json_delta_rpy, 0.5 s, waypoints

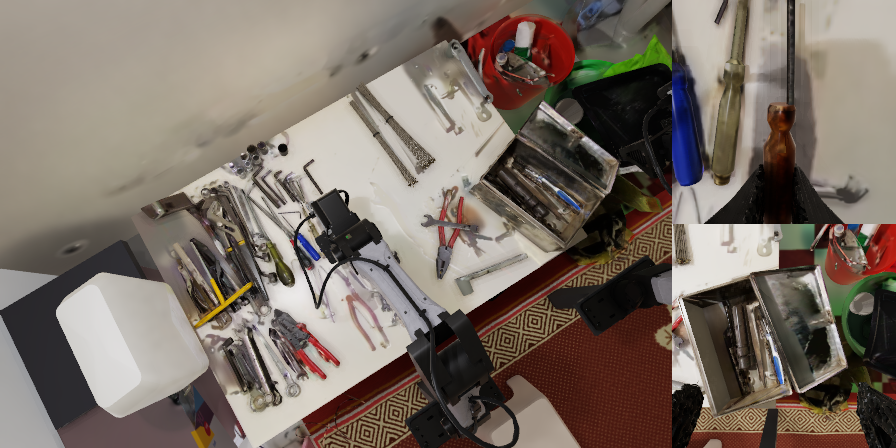R 274 -272 306, 44 1 -90, 0 -100 -1, 94. L 452 246 38, 25 2 -97, 5 -100 -1, 16. Camera 316 335 1032, 16 -10 -98, -53 -85 0

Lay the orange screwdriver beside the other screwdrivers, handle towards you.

{"right": {"position": {"x": -0.2, "y": 0.0, "z": 0.1}}, "left": {"position": {"x": -11.5, "y": -0.4, "z": -25.7}, "rotation": {"roll": -0.2, "pitch": 3.8, "yaw": 0.0}, "grip": 0.00}}
